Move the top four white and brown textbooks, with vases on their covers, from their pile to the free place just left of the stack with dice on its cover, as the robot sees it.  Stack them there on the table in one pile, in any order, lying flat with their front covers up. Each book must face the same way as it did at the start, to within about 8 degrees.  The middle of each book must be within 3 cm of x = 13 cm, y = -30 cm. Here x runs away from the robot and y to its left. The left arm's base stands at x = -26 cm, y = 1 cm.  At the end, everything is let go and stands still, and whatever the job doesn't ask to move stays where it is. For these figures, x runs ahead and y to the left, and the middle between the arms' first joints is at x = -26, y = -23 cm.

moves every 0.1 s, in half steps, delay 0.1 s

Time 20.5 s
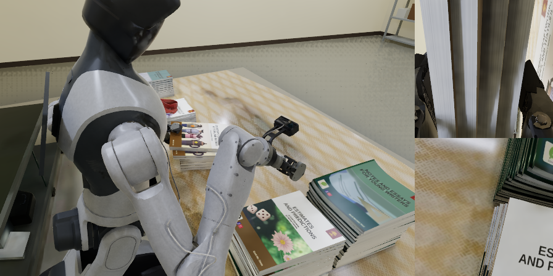C533 R562641423569557544556495418121e489650339 L471673518598491480509600499049e351636494

L538498433499506497490
L537500430498508499490e511514493
L537504430e513514494
L539508431500504500490
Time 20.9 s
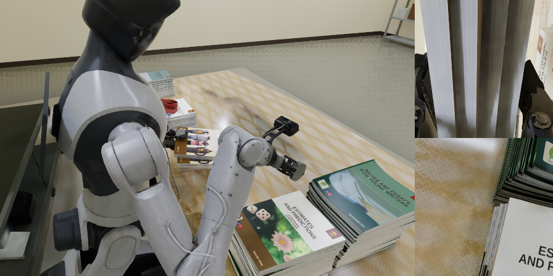C533 R562641423569557544556495418121e489650339 L478674506597491477509600498049e353639491

L537510432
L536510434
L538510433500500500490e519518488
L535514438e516516497
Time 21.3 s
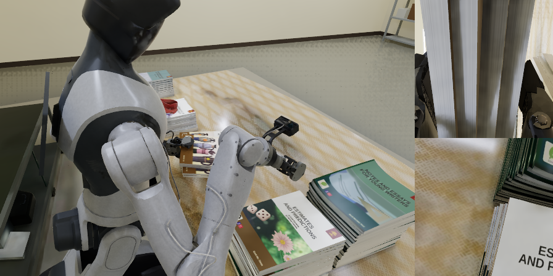C533 R562641423569557544556495418121e489650339 L485677494597492476508600499049e356643487

L532516433
L535516430500502500490
L533514435
L533512435499502502490e522516546
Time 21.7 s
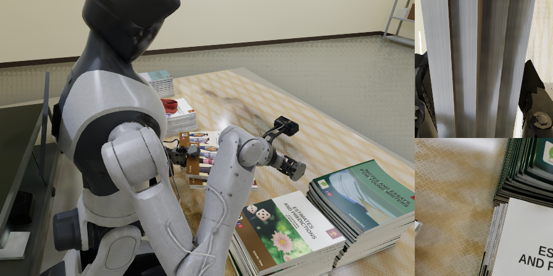C533 R562641423569557544556495418121e489650339 L491681483597494475506600500050e360647487

L537514432e534514609
L530514428502506501490
L527518418500508500490
L529522423502506501490
